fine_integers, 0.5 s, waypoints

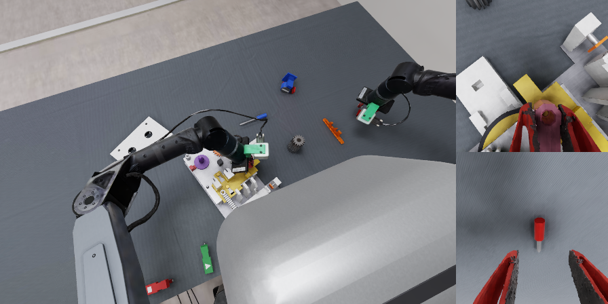R 387 -586 64, 15 -22 -96, 83 56 0, 37. L 359 -88 94, -23 -46 -86, -89 45 0, 18. Camera 169 76 773, 34 -15 -93, -40 -91 0
38650,-58571,6374,13647,25608,-1826,3688,35900,-8801,9402,13954,-22612,3854,1805

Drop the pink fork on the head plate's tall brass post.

38622,-58579,6376,13643,25611,-1824,3756,35895,-8822,9193,13950,-22642,3865,3170
